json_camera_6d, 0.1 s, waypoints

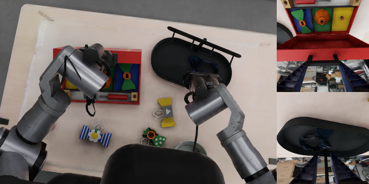R 206 -68 1188, 5 -29 96, -99 -11 2, 33. L -129 -114 1051, 1 -19 98, -100 -4 1, 76. Camera 1222, 0 -18 -98
{"right": {"position": [0.206, -0.068, 1.188], "rotation": [-0.095, 0.953, 0.289, -0.994, -0.106, 0.022], "gripper": 0.033}, "left": {"position": [-0.129, -0.114, 1.051], "rotation": [-0.041, 0.981, 0.190, -0.999, -0.043, 0.005], "gripper": 0.076}}

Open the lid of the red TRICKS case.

{"right": {"position": [0.206, -0.068, 1.187], "rotation": [-0.106, 0.951, 0.291, -0.993, -0.115, 0.015], "gripper": 0.034}, "left": {"position": [-0.127, -0.178, 1.060], "rotation": [-0.041, 0.974, 0.225, -0.999, -0.043, 0.006], "gripper": 0.070}}
